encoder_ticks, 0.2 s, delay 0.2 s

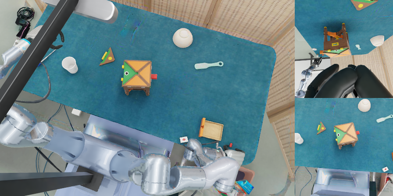R joints 17 -86 20 -89 6 86 -1, 255 -551 38, 77 -1 -64, -1 -100 1, 34, tips -22 89 120, -41 115 146, -39 76 93, -50 75 74, -64 75 60. L joints -29 -33 -7 -108 74 46 -29, 397 353 281, 16 -75 -64, 99 13 10, 14, tips 9 96 116, 33 107 145, 30 72 85, 43 78 70, 57 75 56. Camera 7 -193 1224, 28 10 -95, 34 -94 0
2236,1068,2272,1032,2118,3030,2035,34,-22,89,120,-41,115,146,-39,76,93,-50,75,74,-64,75,60,1719,1670,1971,819,2886,2570,1717,14,9,96,116,33,107,145,30,72,85,43,78,70,57,75,56

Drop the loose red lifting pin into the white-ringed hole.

2238,1063,2275,1034,2121,3028,2034,38,-22,89,120,-41,115,146,-39,76,93,-50,75,74,-64,75,60,1719,1670,1971,819,2886,2570,1717,15,9,96,116,33,107,145,30,72,85,43,79,70,57,75,56
